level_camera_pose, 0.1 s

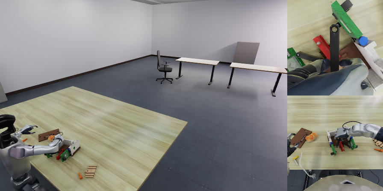R -788 990 1112, -11 99 -9, -61 1 79, 13, tips -6 82 132, -3 108 130, -12 81 87, -26 81 86, -39 85 77. L -1023 893 1208, 62 61 50, 22 -75 63, 41, tips 0 70 136, 0 126 135, 12 82 88, 27 82 88, 40 85 79. Camera 1109, 0 41 91, 100 0 0
R303747528489599491439501579013t500500500i500500500m500500500r500500500l500500500 L244723552562561550522425563041t500500500i500500500m500500500r500500500l500500500

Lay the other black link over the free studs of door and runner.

R301754529490599490437501577000 L244723552562561550522425563045t500501500i500499500
